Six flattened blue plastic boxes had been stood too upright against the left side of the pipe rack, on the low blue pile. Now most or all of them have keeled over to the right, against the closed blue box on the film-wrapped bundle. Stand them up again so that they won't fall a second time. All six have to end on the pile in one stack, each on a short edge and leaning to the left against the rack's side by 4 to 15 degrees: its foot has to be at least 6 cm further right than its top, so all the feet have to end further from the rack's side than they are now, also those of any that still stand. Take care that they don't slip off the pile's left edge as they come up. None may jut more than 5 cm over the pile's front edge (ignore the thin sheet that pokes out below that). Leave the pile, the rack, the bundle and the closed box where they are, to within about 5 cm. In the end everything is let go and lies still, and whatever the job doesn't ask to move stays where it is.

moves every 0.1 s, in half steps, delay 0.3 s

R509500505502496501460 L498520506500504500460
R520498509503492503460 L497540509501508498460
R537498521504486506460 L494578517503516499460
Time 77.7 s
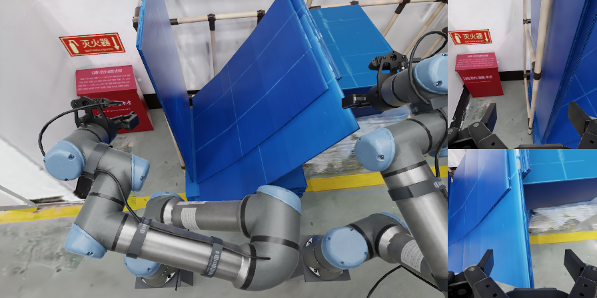C559 R603654383501587550600499501087 L418653379497554584600500503088

R547500528506482506460 L491600520503520497460
R557500544510476508460 L489632526505526497460
R560502554512472508460 L489644528506528496460
R559506564511470510471 L491656527505530497468
R554508566511470510486 L494656525503530497485
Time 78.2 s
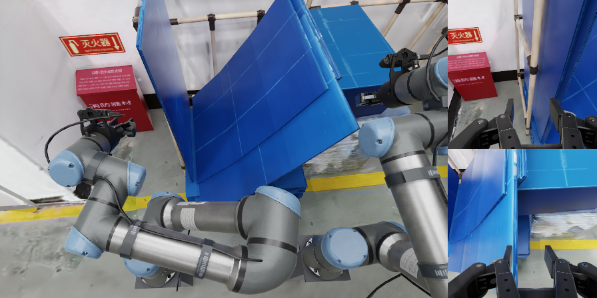C559 R610653386493585552599502510036 L417668382506553585600499493040

R546512572511470510500 L495658522503532497492
R542514575511470510500 L498658518506532496500
R535516579511472510500 L499658515506530496500
R531516578513472511500 L503658511506530496500
R521520581513472511500 L504660508504530495500
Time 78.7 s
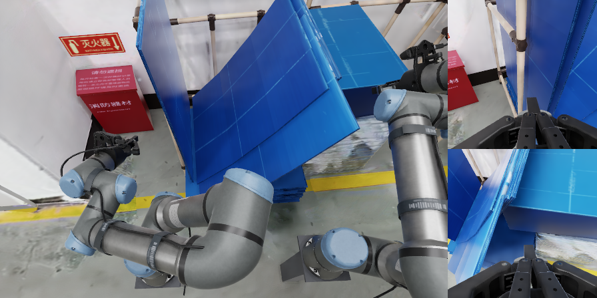C559 R622655401473579556594508534000 L415703388528549582595497469000

R517522582511470510500 L506660506506532496500
R510522583511470510500 L510660501503530497500
R509524581511470510500 L511658499505532497500
R502526581511470510500 L516658495505530497500
R498526582511470510500 L517660493506532496500
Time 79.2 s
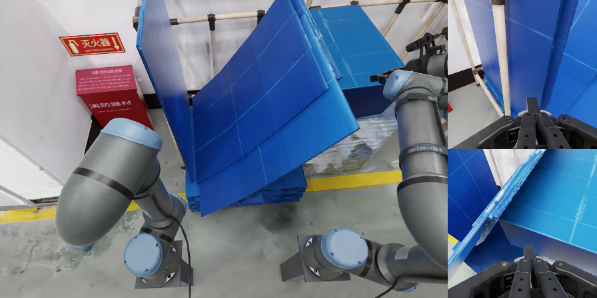C559 R627659419454570555583511555000 L415739390549544575585496447000

R490526581511470510500 L523658487505530497500
R486528580511472510500 L525658483505532497500
R478530579511472510500 L532656479505530497500
R474530578511470510500 L535654476504530495500
R466530575511470510500 L544652470504530495500
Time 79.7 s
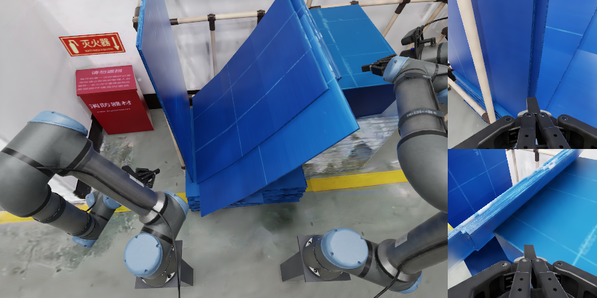C559 R627664436438562548568511573000 L419772389566541564571496430000

R461528571513470511500 L547650465505532497500
R453530566513470511500 L558646458505532497500
R449530563511470510500 L564640454505530497500
R441528556511470510500 L575634447504530495500
R436528552511472510500 L580628444506530496500
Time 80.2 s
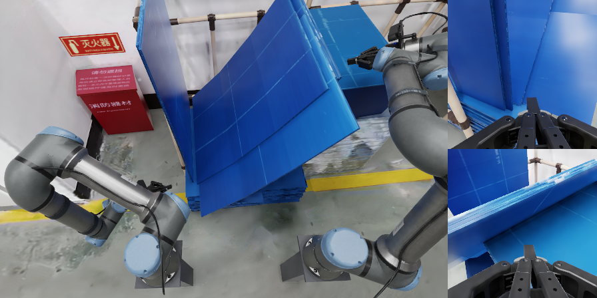C559 R620672455422551536546508588000 L428810382581536546550498413000

R438524540511474510500 L580606444503524497500
R443520532508478509500 L574588449503516499500
R458514520506482506500 L558560458500508500500
R466510514505486504500 L546544469
R483506507504494501500 L525520483
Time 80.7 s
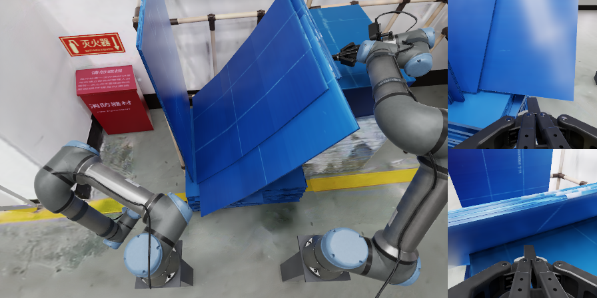C559 R606677466412542522525502597000 L445838370590532528530500405000

R492504504 L511508493
hold
hold
hold
R490498499
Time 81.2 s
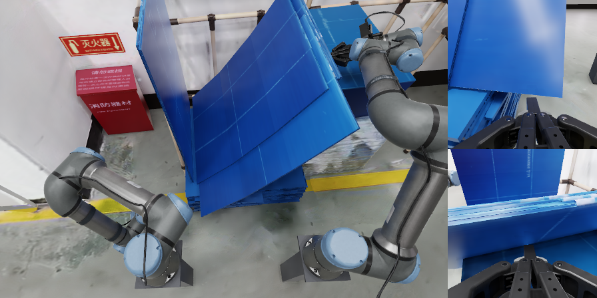C559 R601679469410539516518500598000 L453846365591532526527500404000

R480496497
R470496494
R468496494
R466496493
R466494495
R464484494
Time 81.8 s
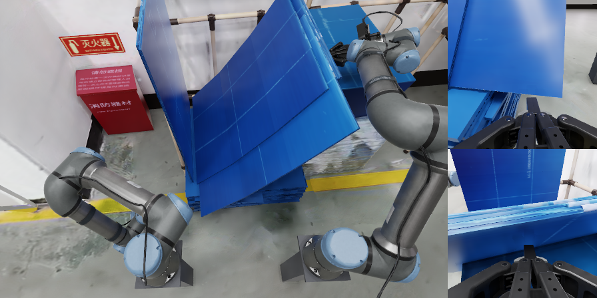C559 R598679468410539517518500598000 L453846365591532526527500404000

R461476496
R453464495
R447458495
R430450494501502503500
R422444495
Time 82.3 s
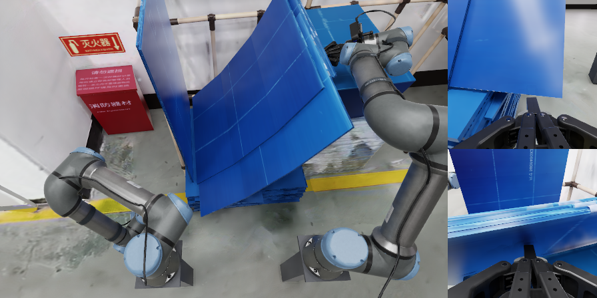C559 R590677467410539517518500598000 L453846365591532526527500404000

R405436494501504504500
R395432492501506503500
R386432489501508504500
R379432489501510504500
R375434490502510507500
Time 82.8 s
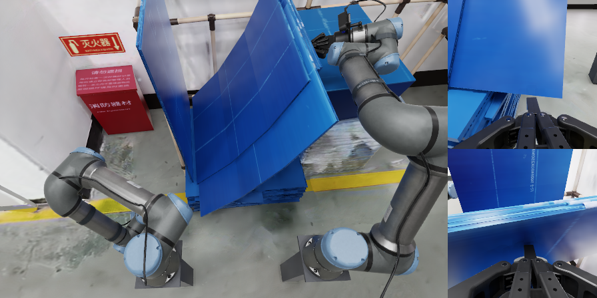C559 R573665466409538519520500598000 L453846365591532526527500404000

R373438489502512507500
R370442490502512507500
R370446490502514507500
R368450490504514508500
R369454488503514509500
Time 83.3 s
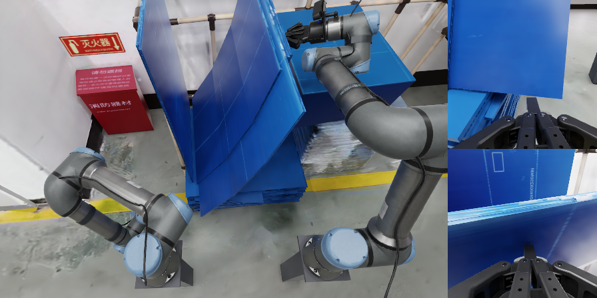C559 R545650464410534527528500596000 L453846365591532526527500404000

R367458489503514509500
R367460489503516509500
R366466491504516508500
R367468489504514508500
R367474489504512508500 L499498489
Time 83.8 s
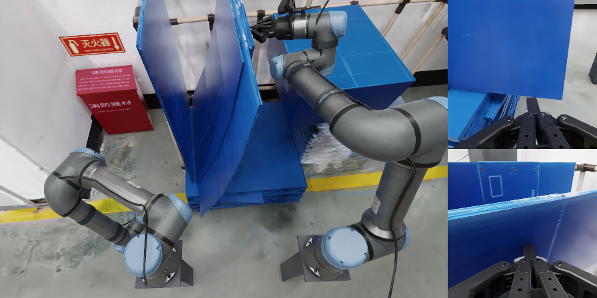C559 R515639462411527538539500592000 L453846365591532526527500404000

R367476489504512508500 L499498478
R374486492503512505500 L501492458
R380488492503512505500 L503488446
R393494492503510505500 L510478432
R399498492503508505500 L513474429
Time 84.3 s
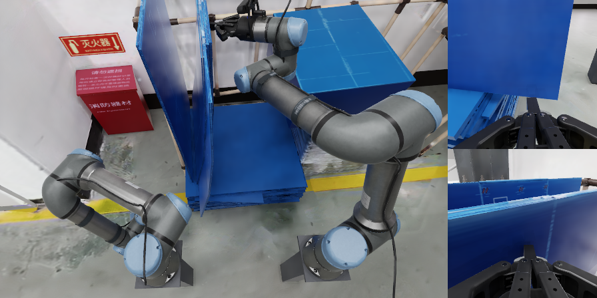C559 R488633460414521547548500588000 L452845363591533526527500404000

R416502493 L528466434
R424504494500504500500 L540462444
R440504497 L553460469
R448506497 L555464487
R465506499 L547474505
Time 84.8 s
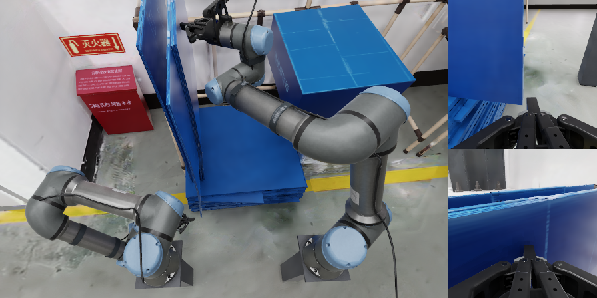C559 R462631457417517553554500584000 L456840348591533526527500404000

R473506499 L537482508
R487504500 L521492507
R493504502 L510496501
R497504501
hold
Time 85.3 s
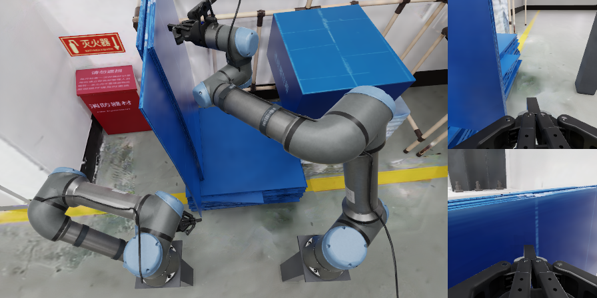C559 R453631457418517554555500584000 L465834346591533526527500404000

hold
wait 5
L502498513
L504498525
L503496543
L498496550499498502500
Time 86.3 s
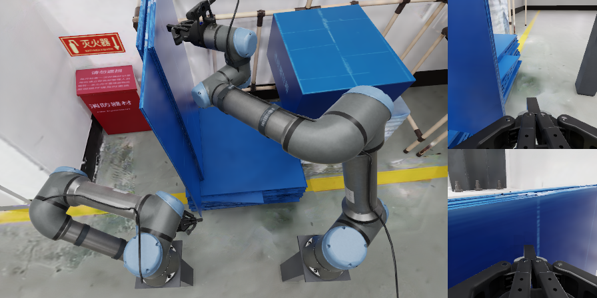C559 R452632457418517554555500584000 L467834346591532526527500404000

L493494571499494504500
L489492585499490504500
L483492608500484506500
L482490616499480508500
L482488623499478510500
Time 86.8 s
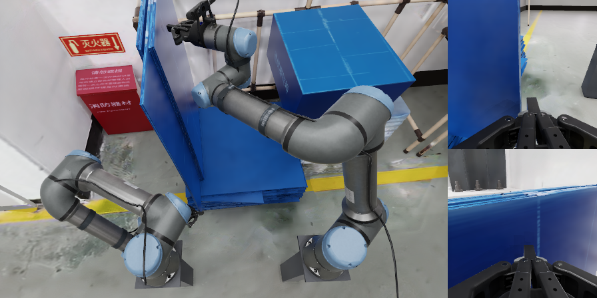C559 R452632457418517554555500584000 L468832357590533527529499404000

L482486625497480509500
L483486614497482508500
L485488609498482506500
L488490587499486504500
L492492567499490504500
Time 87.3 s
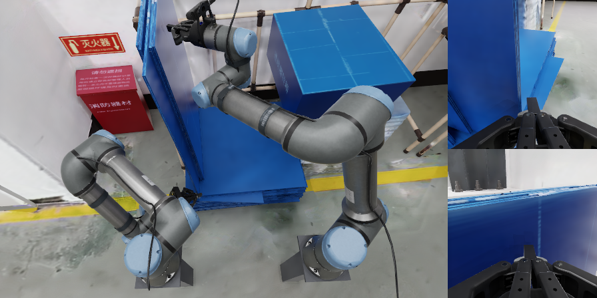C559 R452632457418517554555500584000 L465830380584539538542499409000

L500500500500500500500
L500500500500500500500
L500504468
L499502483
L501500492
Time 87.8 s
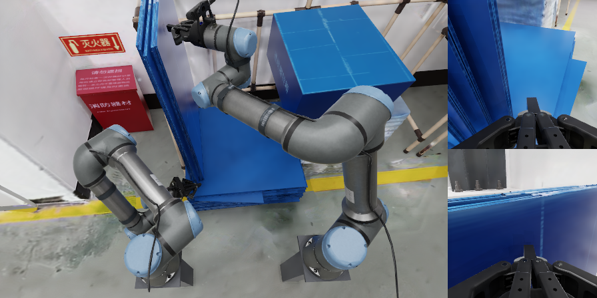C559 R452632457418517554555500584000 L463828394579542545549499413000

hold
hold
L480504502499496502500
R500500500501500503500 L459508503499494502500
L422522514499494502500
L401532526
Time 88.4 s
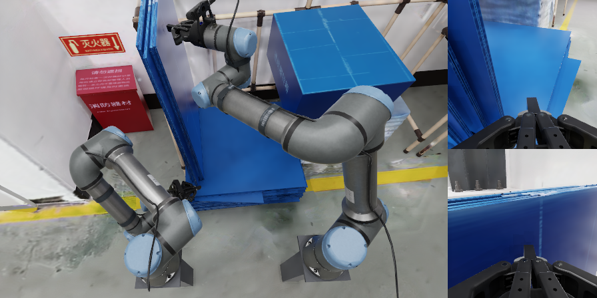C559 R452632457418517554555500584000 L463829390580541544548499413000

L391546554
L399552574
L422556596
L442554605
L478542598
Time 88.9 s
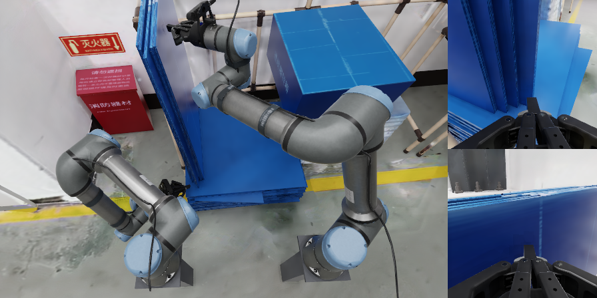C559 R452632457418516554555500583000 L444836396578542546551499414000

L499530586
L528510556
L537500535
R504498501 L552482515
R507498504 L558476511
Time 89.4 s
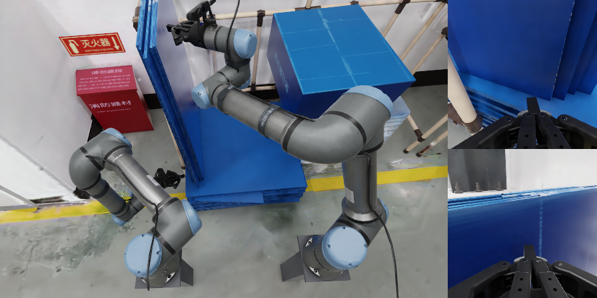C559 R452632457418516554555500584000 L436845417578542546551499414000

R530492523 L573462510
R549486537 L580454514
R565480551 L585448516
R565482551 L585448516
R553484543 L571452513
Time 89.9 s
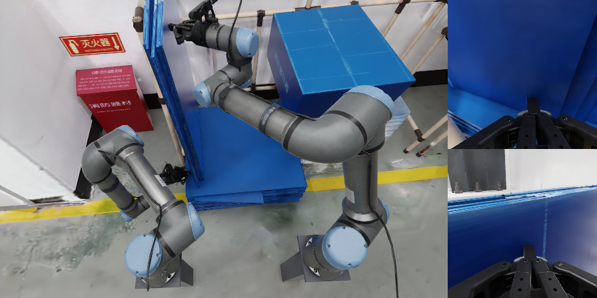C559 R455631459417516554555500584000 L449841421578542546551499414000

R540488532 L558454511
R520494503 L523456506
R512500483 L504452501
R501504446 L470454494
R496500425 L451460488
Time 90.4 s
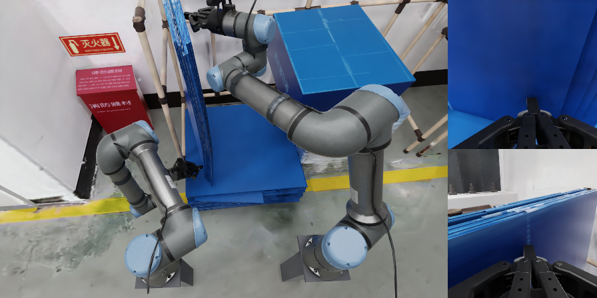C559 R467628468418516554555500584000 L465831424578542546551499414000

R489502406 L439466475502500501540
R484502402 L440470465502500501540
R477504412 L443472449502500501540
R470502425 L445474437500500500540
R463504439 L447476419500500500540
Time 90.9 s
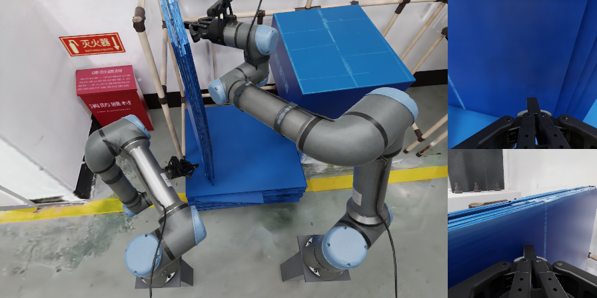C559 R467629454418516554555500583000 L457822421578542546551499414007

R460506444 L448478409500500500540
R458504448 L450480391502500501534
R458502450 L453482381501500503520
R463500452 L469488422501500503508
R468500456 L487494470
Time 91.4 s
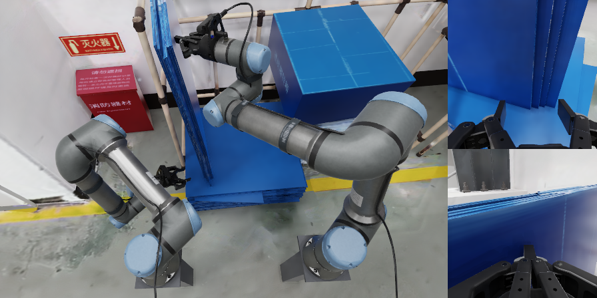C559 R461631440418516554555500583000 L447817406578542546551499414067

R482498471
R492496487
R501496498
R501496498
R501496498
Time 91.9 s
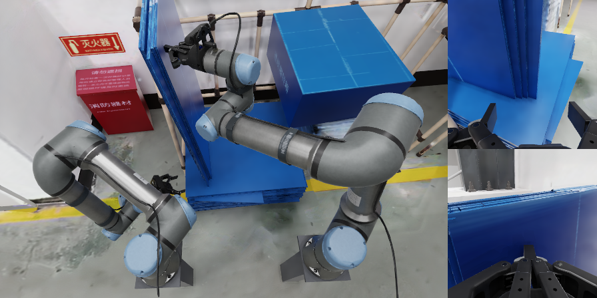C559 R453632430418516554555500583000 L441815391578542546551500414088

R501496498
hold
hold
hold
hold
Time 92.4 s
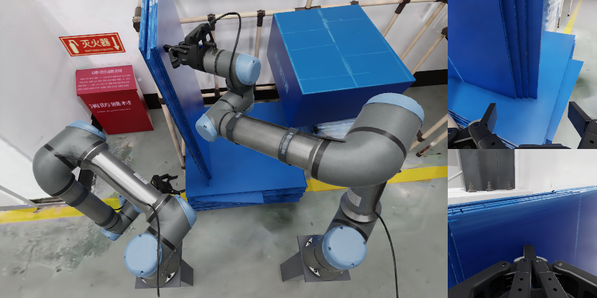C559 R453632430418516554555500584000 L441815391578542546551500414088

R516500497
R532500492
R562500472
R578500456
R596498429500500500540
R601498412500500500540
R606498392500500500540
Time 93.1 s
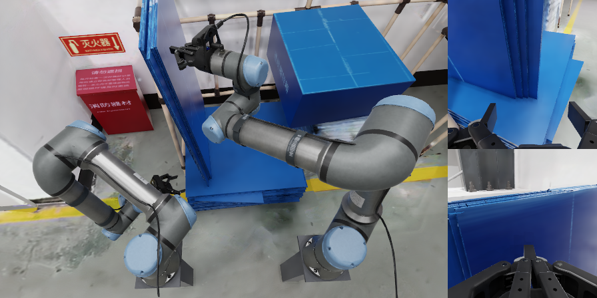C559 R460632427418516554555500583000 L441815391578542546551500414088

R601500386500500500540
R588500394502500501540
R573500406502500501540
R553500429500500500538
R540498444500500500525
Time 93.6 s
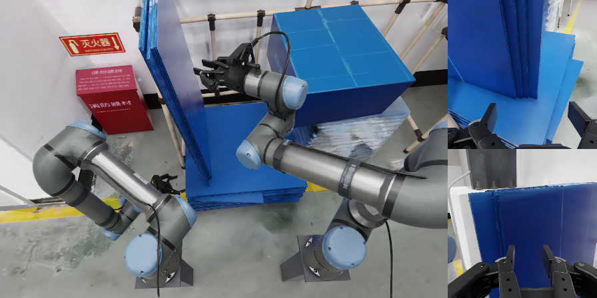C559 R483632405418516554555500584044 L441815391578542546551500414088

R520500473500500500514
R508500490
hold
hold
hold
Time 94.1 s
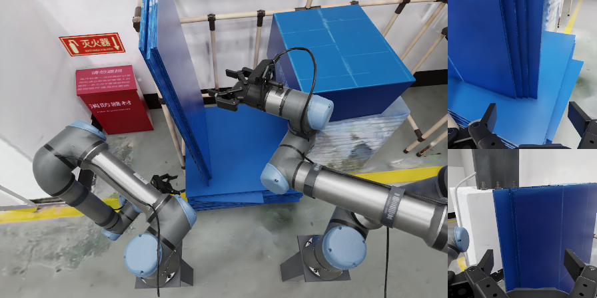C559 R493632391418516554555500584087 L441815391578542546551500414088

hold
hold
hold
hold
hold
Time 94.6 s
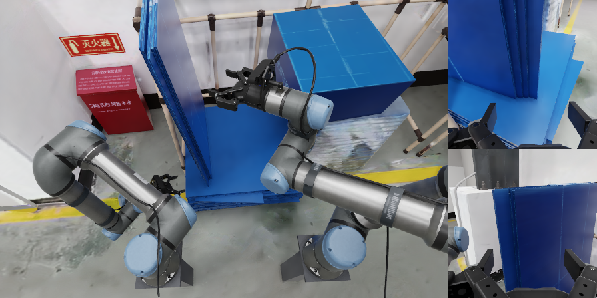C559 R493632392418516554555500584087 L441815391578542546551500414088

hold
hold
hold
hold
hold
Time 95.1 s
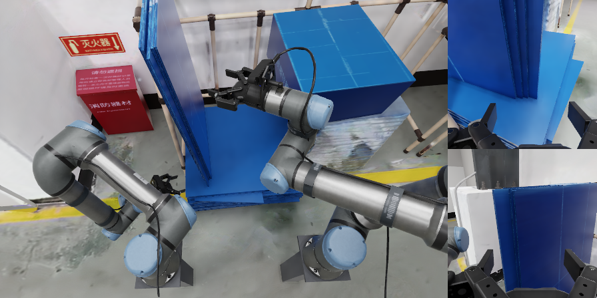C559 R493632392418516554555500584087 L441815391578542546551500414088

done
